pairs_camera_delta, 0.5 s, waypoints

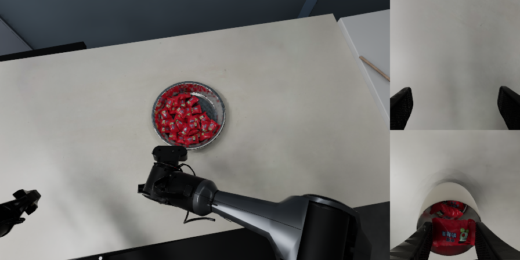R -49 161 651, 4 31 95, 100 0 -4, 41. L -413 178 577, -11 -10 99, 81 -58 3, 84. Camera 760, -1 -31 -95

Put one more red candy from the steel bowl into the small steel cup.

R: position x=-1 y=+5 z=-1 rotation rx=-0.8 ry=-0.8 rz=-0.1 grip=-5 | L: rotation rx=-0.1 ry=-0.1 rz=+0.0 grip=+1
